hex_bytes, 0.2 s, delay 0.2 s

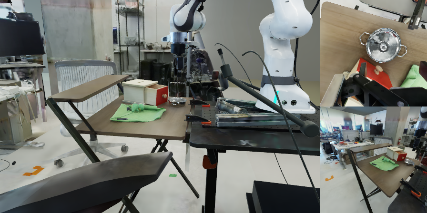R 91 196 1291, 0 100 0, 10 0 -99, 88. Camera 355, 0 27 96, 100 0 0

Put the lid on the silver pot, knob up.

800800800800800800014
